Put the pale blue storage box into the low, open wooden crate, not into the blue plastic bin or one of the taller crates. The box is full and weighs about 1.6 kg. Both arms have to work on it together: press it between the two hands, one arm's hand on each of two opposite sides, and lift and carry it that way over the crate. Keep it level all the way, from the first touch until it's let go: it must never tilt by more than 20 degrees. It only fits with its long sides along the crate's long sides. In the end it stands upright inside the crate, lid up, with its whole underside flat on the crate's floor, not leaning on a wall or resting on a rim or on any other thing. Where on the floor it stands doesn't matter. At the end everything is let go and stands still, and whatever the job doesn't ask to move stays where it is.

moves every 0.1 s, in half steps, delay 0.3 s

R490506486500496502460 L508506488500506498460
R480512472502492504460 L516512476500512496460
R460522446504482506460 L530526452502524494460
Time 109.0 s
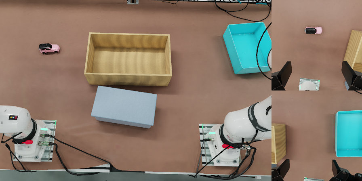C569 R628670429495599491600505503088e629621320 L372668431497600497599503511088e367618317

R442528422506476510460 L544534428502532490460
R420538386508466514460 L562544396504542484460
R406546360510462516460 L572552370506550482460
R400554342510458518463 L576558356506556480466
R398560334512456518479 L576564348508558478482
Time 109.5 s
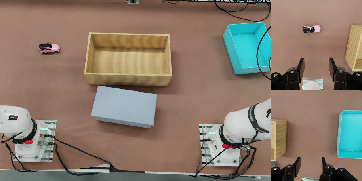C569 R623674425494599490599507511042e628619314 L376672428499600496600501500041e367617313

R400564334512456518492 L576570348508558478493
R402566338514456518500 L574572350508558478500
R404568342514456520500 L574574354508558478500
R406568346514456520500 L574574358508558478500
R406570348514458520500 L574574362508558478500
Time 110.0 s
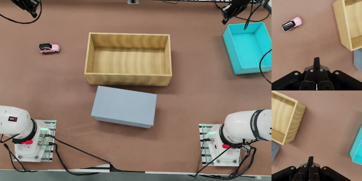C569 R605684400487599490591516538000e628615289 L390683406508600495593490465000e366615292

R406570352514458520500 L574572364508558476500
R408570354514458520500 L572574366508558476500
R408570356514456520500 L572574368510556476500
R410572358514456520500 L570576370510556476500
R410574362514458520500 L570576370508556474500
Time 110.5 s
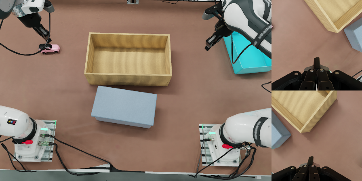C569 R586697374479597490575523563000e631618266 L405697383517598490571481432000e361617274

R412576364514458520500 L568578372508558474500
R414578366514458520500 L568580376508558474500
R416582368514458520500 L566582380508556474500
R418584372514458520500 L566586382508556476500
R422590376514458522500 L562590386508556476500
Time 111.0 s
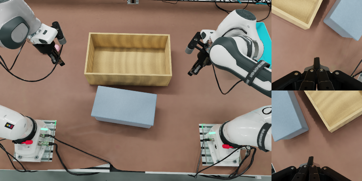C569 R567712348472595487551526582000e640624253 L418712360524596484538475411000e354620265

R424592380512458522500 L562594388508558476500
R434588396512462518500 L552588402506552478500
R442582412510466516500 L546582416504546480500
R454568436506472512500 L536566440502534484500
R462558454504478510500e468470546 L530556458502528488500
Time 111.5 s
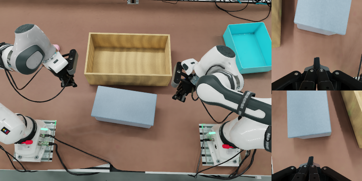C569 R551730324466592484523525594000e649626252 L430730339528593476500475403000e347621266

R474538474500486506500e466476532 L520536476500516492500
R484522490500492504500 L514520488500508494500
R488508498 L510508494500504494500
R488498502 L508502498500502494500
R486494502 L510500498500500494500
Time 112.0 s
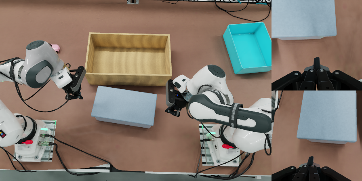C569 R545741313463591482507523597000e650623259 L435741329529591472479477405000e346620271

R486494502 L510500498
R490496502 L506502496
R494498502 L502502496
L500502496
hold
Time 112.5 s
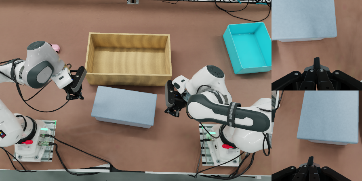C569 R544742312462591481506523597000e649623260 L436741329530591471478478405000e346619272

hold
hold
hold
hold
hold
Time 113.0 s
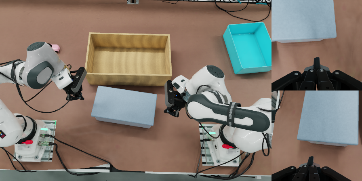C569 R543741313462590481505523597000e648622260 L436741329531591471477478405000e346619273

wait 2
R500502506500502498500 L504502512500502500500
R500504514 L506504524
R498508522500506498500 L510506534500504500500
R498510526500506498500 L514508542498506502500
R500514520 L514512536498506502500
R500514510 L512514528498504504500
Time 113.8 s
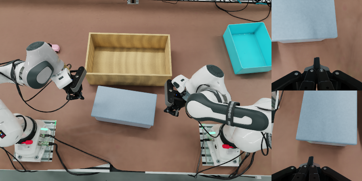C569 R543742314462590482506523597000e647622260 L436742330532591472477479405000e346619273

R492534506 L518536518
R482554504 L524556510
R476570502e414468578 L532568506
R472580498e400468592 L534576502
R468574496 L536572500496502504500
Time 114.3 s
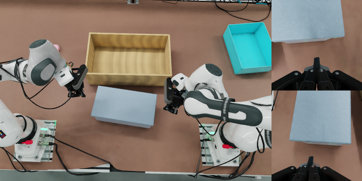C569 R543745317461591483509522597000e642620264 L438744334532591472475479405000e351617279

R466564500 L538564500496502504500
R462546502 L542546502
R462532504 L546534502
R464516504 L546518502
R466506502 L546508502
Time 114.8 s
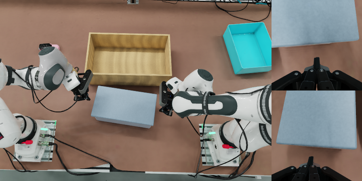C569 R538757318462591483509522597000e628615277 L442756333532590471476479405000e361615289

R472498502 L540502500
R478494502 L536500500
R488494500 L528500500
R490494502 L522502500
R492494502 L518502502
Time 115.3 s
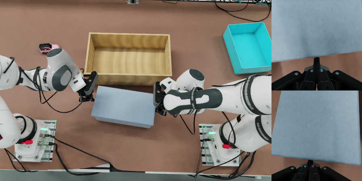C569 R533760318462591482509523597000e620615285 L447759333531591471475478406000e368615294

R492494502 L518502502
R492494502 L518502502
R492494502 L518502502
R492494502 L518502502
R492494502 L516500502
R492492502 L516498500
R492492502 L514494500
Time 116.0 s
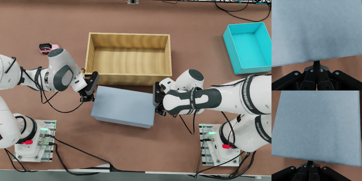C569 R532760318462591482509523597000e619615285 L448759333531591471474478406000e369615295

R500500500 L500500500
hold
hold
hold
R478480504502500506500 L518482500500500496500
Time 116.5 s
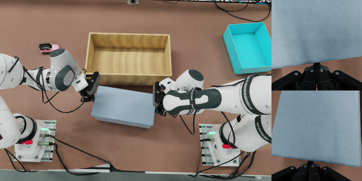C569 R532761318462591482509523597000e620615285 L449760333530591470475477406000e370615296

R456462510502502510500 L538466502500500492500
R440444514504502514500 L550452504502500490500
R424428520504502518500 L564436504502500486500
R422410520506502518500 L566418504502500486500
R422392520506504518500 L566402504502500486500
R424364520506504518500 L564376502502500486500
R426338518504504520500 L562350498502500486500
R430306516504502522500 L564316492500500486500
R434284516506502522500 L564292490502500484500
R438270514508502522500 L564278488502500484500
R438264514508504522500 L564274486504498482500
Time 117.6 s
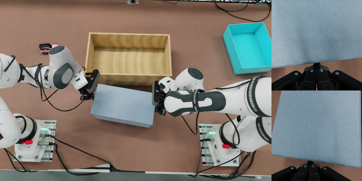C569 R532756319464591482509523597000e624615281 L448756334529591470476477406000e367615293

R438264520508504522500 L562278490504498484500
R438268530508502522500 L560286496504496484500
R440284556508502522500 L560302518504496486500
R442298580506502520500 L560318538504494486500
R444328610506500518500 L562344564504492488500
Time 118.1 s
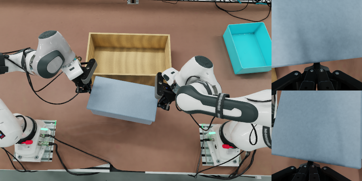C569 R532732319463591481508524597000e639619264 L449731335531590469475476406000e353616280

R444352630504500518500 L564368582502492488500
R444384644502496516500 L566396596500490490500
R442410650500494514500 L566424604498492492500
R442434654500492512500 L568444612498492494500
R440448654498490512500 L568456614498494494500
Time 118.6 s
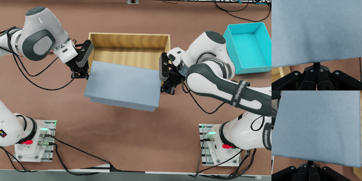C569 R534710332461591484507521598000e641621260 L450709345534590472477480405000e351617277

R436454650498488512500 L568460616498496494500
R434454646498488512500 L568460616500496494500
R432452640498490512500 L570456616500496494500
R432452636498490512500 L570454616500496492500
R430458630498488512500 L572460614500498492500
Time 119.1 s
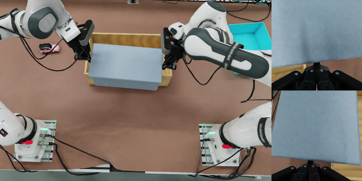C569 R536707359461591483503520598000e631616277 L452707367536590474483479404000e360615289

R428466628498488510500 L572466612502498492500
R428490616498488510500 L572490604500498492500
R426510606498488510500 L572510596500498492500
R424538580498490510500 L572536576500498490500
R424558558498490510500 L574554560500500488500
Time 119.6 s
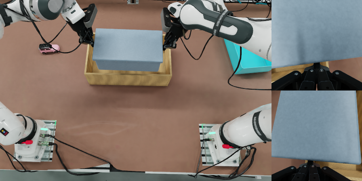C569 R538709386462591481499520598000e622615298 L453709389536590476488479403000e371616305

R424570534500492510500 L574566538502500486500
R424576516500494510500 L574570520502500486500
R422576502500496512500 L572570508502500484500
R422576492502498512500 L572570498504500484500
R420568486502498514500 L572560492504500484500
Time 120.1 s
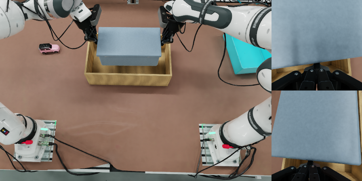C569 R539726401464591478496522598000e615620316 L454726403533591475490477403000e381621319

R416558482500500514500 L568552488504502484500
R416536480500500516500 L568528486502502484500
R414518482500500516500 L566510488502502484500
R414496484500500516500 L566488490502500484500
R414482484500500516500 L566474490504500484500
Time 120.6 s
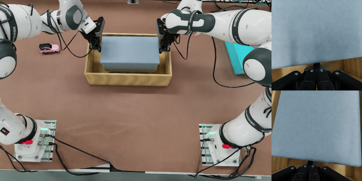C569 R540749403466592478495521598000e610626326 L454750405533591475490477403000e388626328

R420476480498500514500 L560468488502502486500
R426476478498500514500 L554470486502502488500
R440480478498500512500 L538472486502502490500
R454484478498500510500 L522480486502502492500
R474484480498498508500 L502486486502502496500
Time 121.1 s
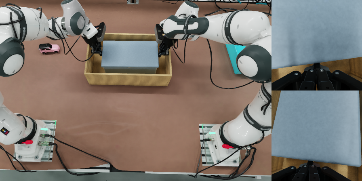C569 R540758403467592478495522598000e608629330 L455758405533591475491477403000e391629332

R492488482498498504500 L484490488
R492488482 L484490486
R492488482 L484490486
R492488482 L484488486
R492488482 L484488486
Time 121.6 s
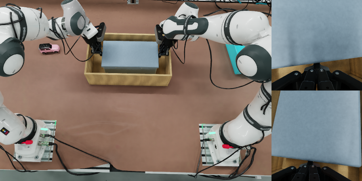C569 R540759403467592478494522597000e608629330 L455758405533591475490477403000e391629332

R492488482 L484488486
R494488482 L484488486
R496488484 L486486488
R500490486 L490488490
R504490490 L494488496
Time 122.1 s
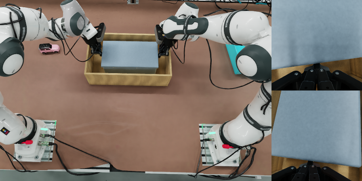C569 R539759402466591477494522597000e608629330 L454759404534591475490478403000e390629332

R508490494 L498490500
R508492496 L500494502
R508494498 L502496504
R506496500 L502498504
R506498500 L502498504
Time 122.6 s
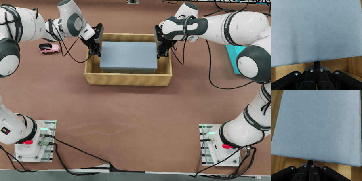C569 R538758401465591477494522597000e608628329 L452757402535590475489478403000e389627330

R504502502 L502498504
R504502502 L502498504
R504504504 L502498504
R504504504 L502498504
R504504504 L502498504
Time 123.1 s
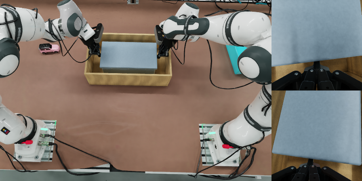C569 R539757400465591477494523597000e608628328 L452757402535590476489478403000e388627330

R504504504 L502498504
R504504504 L502498504
R504504504 L502498504
R506500502 L496496502
R508496498 L490496498
R514482498 L482482498
R520470498 L474470498
R530444498 L464444496
R538422496 L456422494
R546400496500500498540 L444402492498502504540
R554390494502500496540 L432396490496500508540
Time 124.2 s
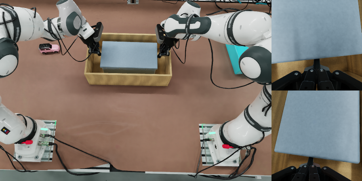C569 R540755400464590476494523597000e609627327 L452755403536590476489479403000e387626328

R558394494502500494540 L428404490496498508540
R556402494502502494540 L430414492496496508540
R548428494500504492540 L440440492496496508540
R540450496500504492540 L448462494496496510540
R528480500500504490537 L460492496494498510534
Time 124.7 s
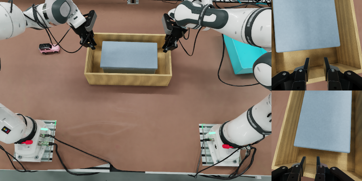C569 R546734400462589476491522597032e615621318 L447733403537590476487480403035e379620320

R520502502498504490525 L470512496494498510520
R516514502498504490512 L474524498494498510507
R514518504498504490500 L474528500494496510500
R514518506498504490500 L474528500496496510500
R514518506498504492500 L474528502496496510500
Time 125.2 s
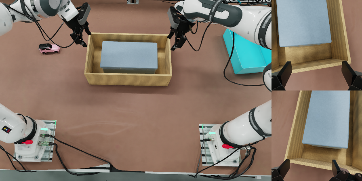C569 R550723399462589476491522597088e619618311 L443722403538590476487480403088e375618314

R510516506498504494500 L478526500496498508500
R506514504 L486524500496498506500
R502510504 L492518500
R500506504 L498510500
R498502504
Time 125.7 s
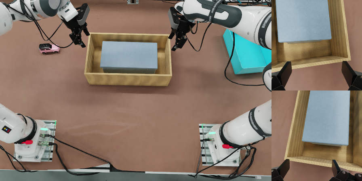C569 R552724399464590476493523597088e619618312 L440724403535590476488478403088e375618315

R498498506
R498498506 L502496502
R498498506 L502496502
R498498504 L502496502
R498500504 L502496502
L502496502
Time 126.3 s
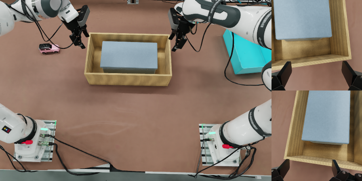C569 R552726399465590476494524597088e618619312 L439726402534591474489477403088e376619316

L502496502
L502496502
L502496502
hold
hold
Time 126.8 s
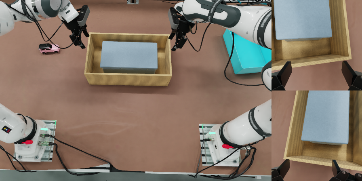C569 R552725400464590476494523597088e618619312 L439726403534591475489477403088e376619316

hold
hold
hold
hold
hold
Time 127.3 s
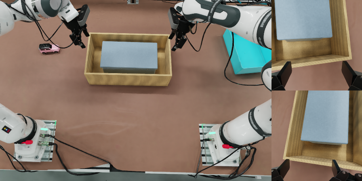C569 R552726400464590476494523597088e618619313 L439726403534591475489477403088e376619316

hold
hold
hold
hold
hold
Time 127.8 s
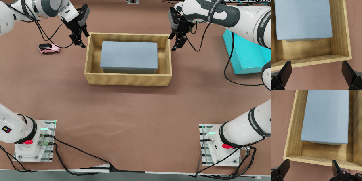C569 R552726400464590476494523597088e618619313 L439726403534591475489477403088e376619316

done
